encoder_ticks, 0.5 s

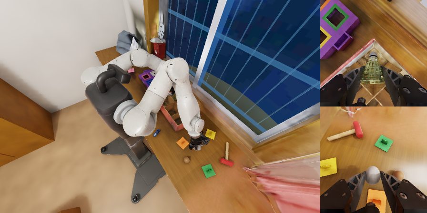R joints 31 -99 -128 -126 -106 12 8, 242 -449 88, 3 -41 -91, -100 -5 0, 35. L joints -18 -107 55 -57 141 6 57, 483 -56 103, 15 9 -98, 49 -87 -1, 41. Camera -110 -435 913, 41 40 -82, 70 -71 0
2399,916,588,618,846,2185,2137,35,1838,835,2671,1397,3656,2113,2695,41

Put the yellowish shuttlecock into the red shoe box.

2399,916,588,618,846,2185,2137,0,1907,829,2679,1436,3690,2103,2674,52
